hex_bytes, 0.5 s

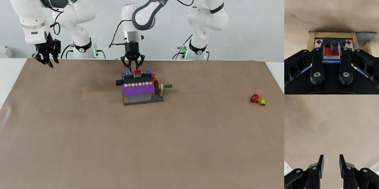R -390 601 626, -1 100 0, -50 -1 -87, 32. L -25 764 739, 8 82 -56, 99 1 16, 33. Camera 853, 2 80 60, 100 -3 0

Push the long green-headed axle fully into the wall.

800800800800800800A545E39966357DF8A9403A96
